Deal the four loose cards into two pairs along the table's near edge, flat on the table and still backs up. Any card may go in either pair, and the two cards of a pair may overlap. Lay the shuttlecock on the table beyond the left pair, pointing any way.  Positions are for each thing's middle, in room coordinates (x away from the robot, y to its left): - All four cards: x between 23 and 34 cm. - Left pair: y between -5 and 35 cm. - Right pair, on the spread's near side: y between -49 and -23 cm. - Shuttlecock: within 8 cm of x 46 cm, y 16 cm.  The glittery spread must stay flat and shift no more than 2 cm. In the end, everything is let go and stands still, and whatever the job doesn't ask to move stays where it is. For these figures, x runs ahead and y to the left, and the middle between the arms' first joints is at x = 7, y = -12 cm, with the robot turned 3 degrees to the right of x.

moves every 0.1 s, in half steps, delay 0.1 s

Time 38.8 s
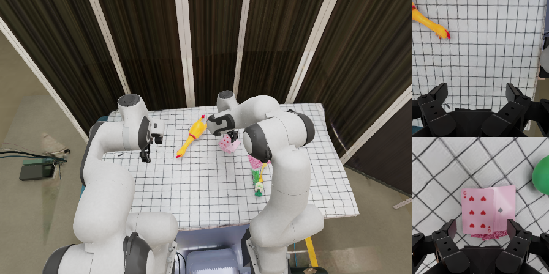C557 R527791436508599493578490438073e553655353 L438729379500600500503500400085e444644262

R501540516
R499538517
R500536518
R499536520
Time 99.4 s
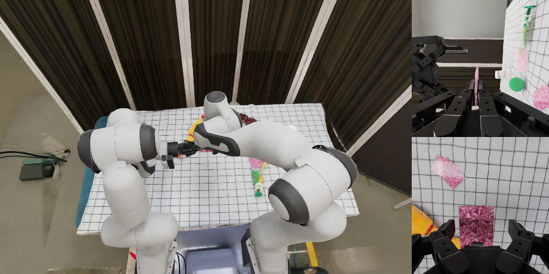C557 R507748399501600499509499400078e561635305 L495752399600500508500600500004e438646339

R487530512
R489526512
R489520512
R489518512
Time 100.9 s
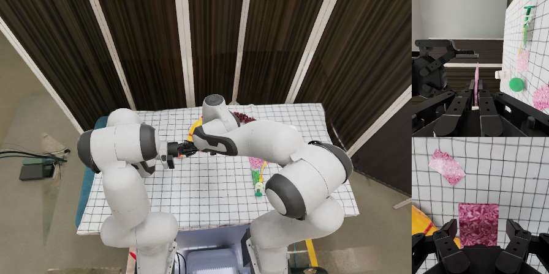C557 R505753399499600499509499400072e559636309 L495752399600500508500600500004e438646339

R505498506
R505498506
R505498506
R505498506
R504498504
R504498504
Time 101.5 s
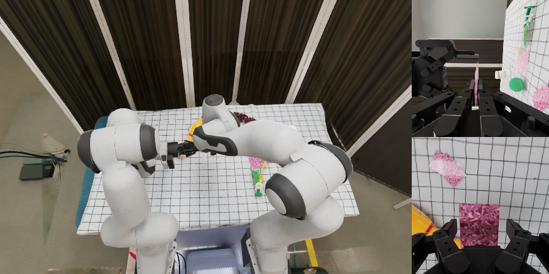C557 R505753400500600499508499400072e559636309 L495752399600500508500600500004e438646339

R503498503
hold
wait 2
R500500503500500500494
R500500503501500501494
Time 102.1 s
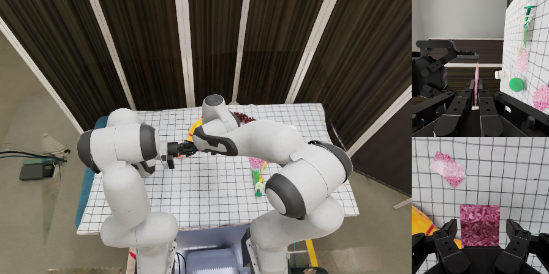C557 R506753400500600500508500400071e559636309 L495752399600500508500600500004e438646339

R500500503500500500491
R500500503500500500495
R500500500500500500491
R500500500499500501494
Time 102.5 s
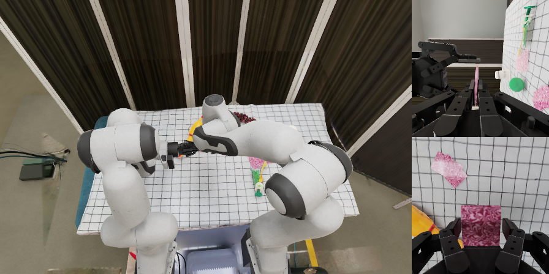C557 R506753400500600500508500400060e559636309 L495752399600500508500600500004e438646339

R500500500499500501490
R500500500499500501494
R499500499499500501490
R499500499499500501491
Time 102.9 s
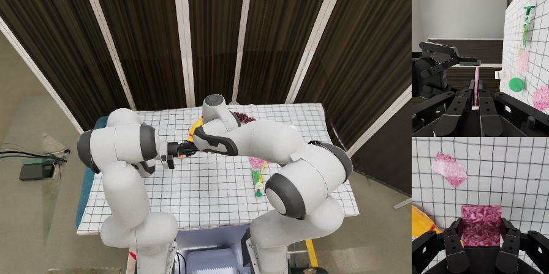C557 R506753400500600500508500400052e559636309 L495753399600500508500600500004e438646339

R499500499499500501483
R499500499499500501483
R499500499499500501483
hold
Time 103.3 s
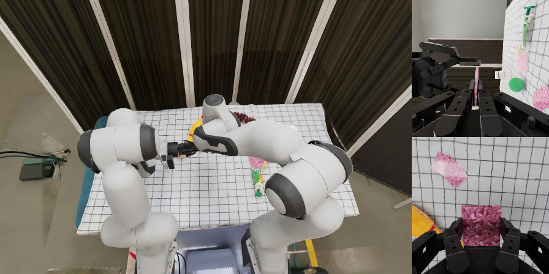C557 R506753400500600500508500400052e559636309 L495753399600500508500600500004e438646339

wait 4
L500500503500500500514
hold
L501500501500500500509
hold
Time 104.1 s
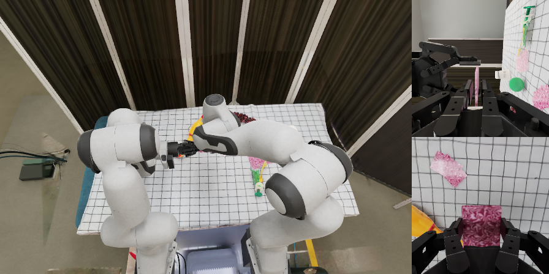C557 R506753400500600500507500400052e559636309 L495752399600500508500600500014e438646339

L500500500500500500504
L500500500500500500506
hold
hold
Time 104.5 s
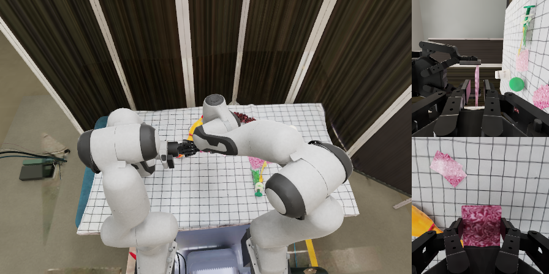C557 R505753400499600500507500400052e559636309 L495752399600500508500600500021e438646339

hold
hold
L489502497500500500510
L476502497500500500510
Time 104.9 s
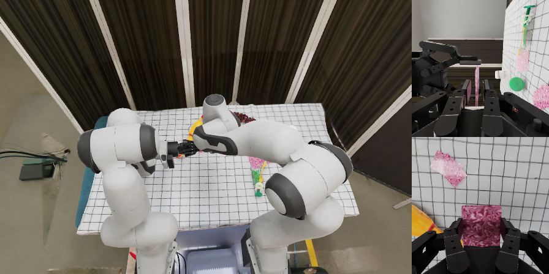C557 R505753400499600500508500400052e559636309 L495752399600500508500600500021e438646339

L452502494500500500518
L430500493499500499510
L413498492500500497508
L404496492
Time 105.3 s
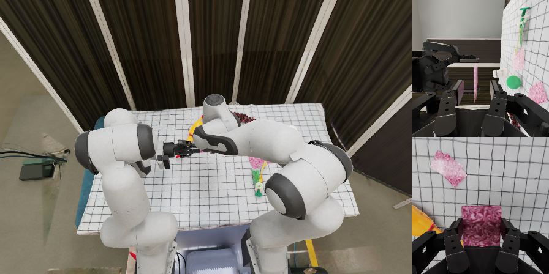C557 R506753400499600500508500400052e559636309 L488753399600502508498600500040e436646339

L427496493
L441494488505508506540
L453492480510516518540
L449486473514522528540
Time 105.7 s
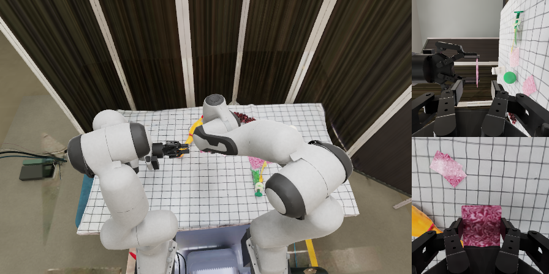C557 R506753400500600500508500400052e559636309 L476753397600504508496600501048e432646337

L441480470518522535533
L430476466519520537524
L423472462520520538515
R492504491 L419472457518518538506
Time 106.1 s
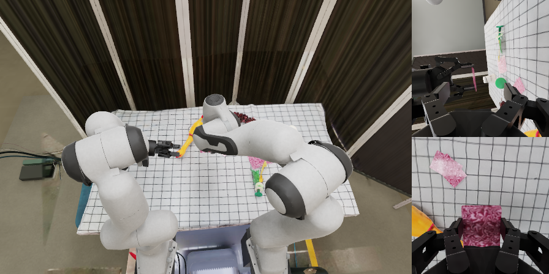C557 R506753400500600500508500400052e559636309 L467751393598519497481598511082e432642330

R484508482501496499490 L416474457518518538500
R484510479 L438480467511512528500
R474516464501494499490 L440480465510512526500
R467522454 L437482462510512526500
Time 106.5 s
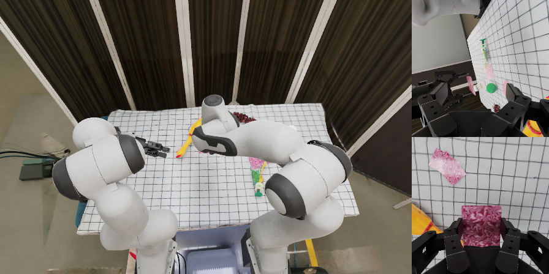C557 R504753399500600499509499400052e559636309 L455747388593537490466591522085e432638318

R470522454501496499490 L444486464508510525500
R461528444503496500490 L437482465510510523500
R451532436504496502490 L433480464511512525500
R449534433505496503490 L436480464511512525500
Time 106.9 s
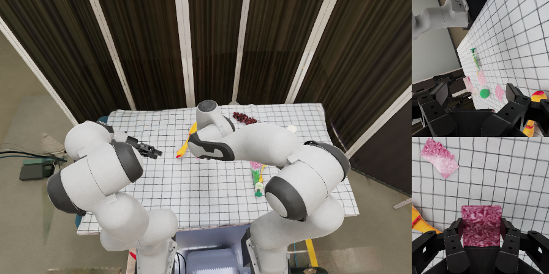C557 R500756393501600498515498401052e558636308 L445745383586548487457585530085e433637310

R445538429505496503490 L431480462511512525500
R442542426504496504490 L427478460513514526500
R447540432504498504490 L431480462513514523500
R446544430504498504490 L429480462514514525500
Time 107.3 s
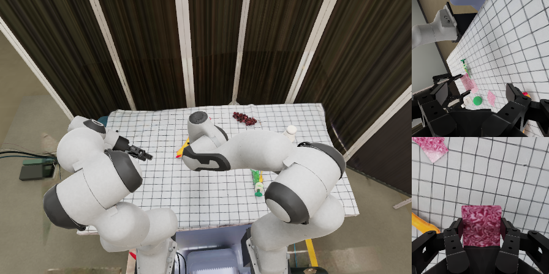C557 R492761383502600498521498402052e557636307 L434742377578560484448577537085e434636302

R444546432504498504490 L426480462514516525500
R447546435504498504490 L430482463514514522500
R446550433504498504490 L429480462516516524500
R447552432504498504490 L424480460516516524500
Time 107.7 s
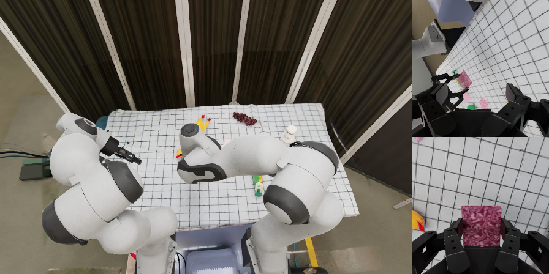C557 R485765374502600499525498403052e555636308 L424739372569570483442569544085e436635295

R453550438503498503490 L429482462514516522500
R454556439503496503490 L429480462514516522500
R452562441504496502490 L429482462516518524500
R454562445505496503490 L434484465514516522500
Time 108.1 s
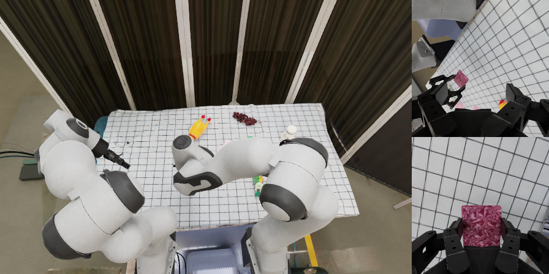C557 R477772364501600498530498405052e551637311 L411735366557580483436556553085e438636288

R455570446504496504490 L433482464514516522500e528506462
R456576445501496504490 L433482464516518524500e529506461
R462576451501496504490 L437484465514518522500
R467580460501496504490 L433484464515520526500
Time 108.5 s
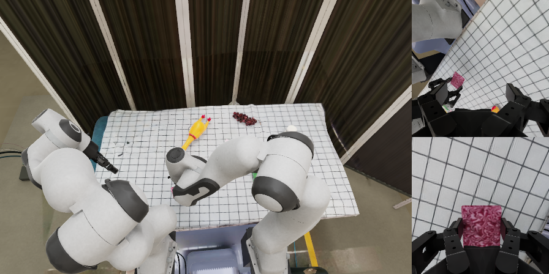C557 R472780357502600500534499406052e547639316 L401733362547587485434546559085e441637283

R471582470501496504490 L429484462515522529500
R476564482 L448490469513518523500
R481558490 L449490467514518525500
R482550495500502506490 L449494467514520525500
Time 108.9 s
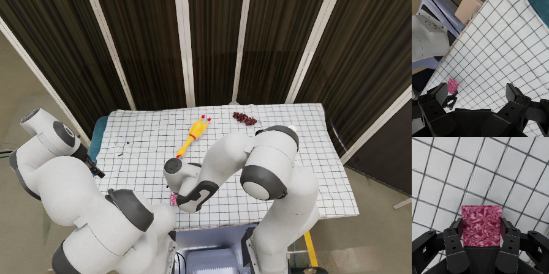C557 R470792352503600500539499408052e540644325 L388728357531594488433530568085e445638277

R483538496501502507490 L461498471513518521500
R485530495501504507490 L465500472512516519500
R485524495501504507490 L470502476512516519500
R485518495501504504490 L472504477510516518500
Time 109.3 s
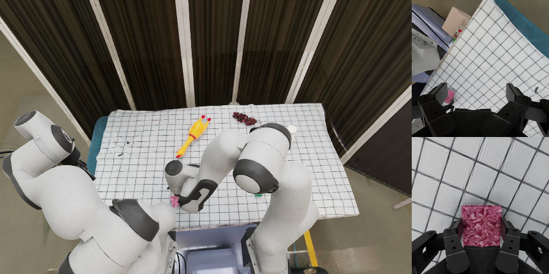C557 R469797353502600499540498409052e537646330 L381726354520598491435520573085e448640272

R483514493501504504490 L479506479510514515500
R485510492502506506490 L484508482509514513500
R485506492502506506490 L488508484508512512500
R488504492502506506490 L490510485506512510500
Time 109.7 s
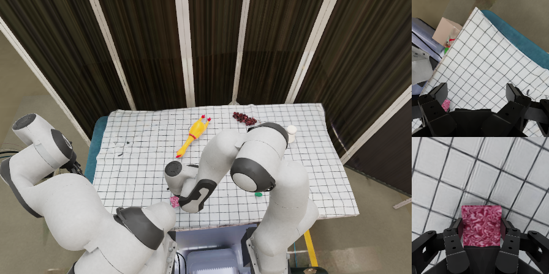C557 R469799353503600499541498409052e536648331 L376724351509600495438509578085e452642268

R488502492501506507490 L490510485506512510500
R488502495501504507490 L490510485506512510500
R489502494500504506490 L491510487506512510500
R489502494501504504520 L498512489505510506500
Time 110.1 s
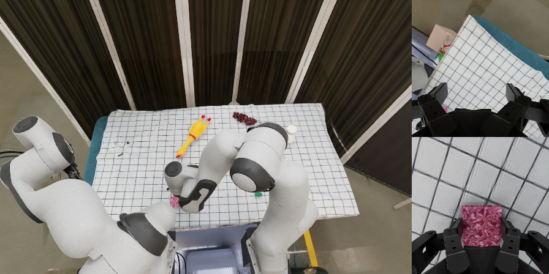C557 R469799353502600500540499409052e535648331 L373724350502600498440503580085e454643265

R489502494501504504520 L502512490504508502500
R489502494501504504520 L505514493503506500500
R489502494501504504511 L503516495501506499500
R491502492501504504500 L504516496
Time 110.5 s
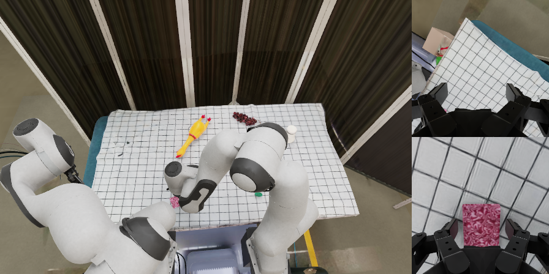C557 R469799353502600500540499408071e535648331 L372723349500600499441500581085e455644263

R491502492501504504500 L504516496
R493502495 L504516496
R496502498 L504516496
L504516496
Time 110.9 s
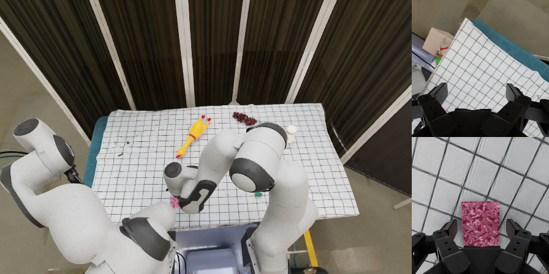C557 R468799352502600500540499408072e535648331 L372723349500600499442500581085e455644263

L504514496
R496500498 L503508497
R497500497 L503504500
hold
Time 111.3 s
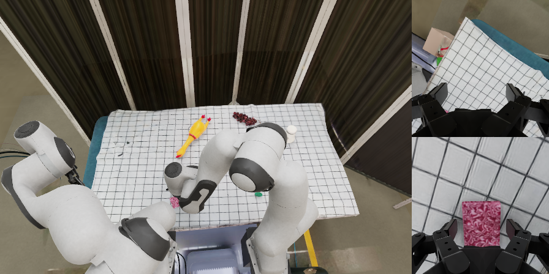C557 R468800352501600500539500408072e535648331 L373725348500600499443501582085e455644263

hold
hold
hold
hold
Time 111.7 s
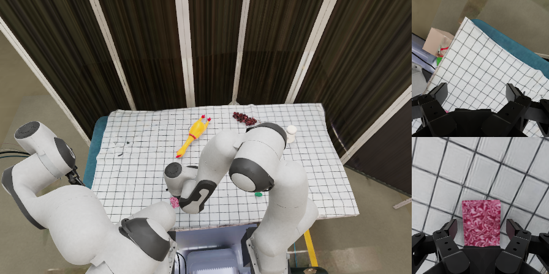C557 R467800352500600500539500408072e535648331 L373725348500600500443501582085e455644263

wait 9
R500482500
R500466500
R503438503500498500513
R507412505500496500513
R534392529500490497510
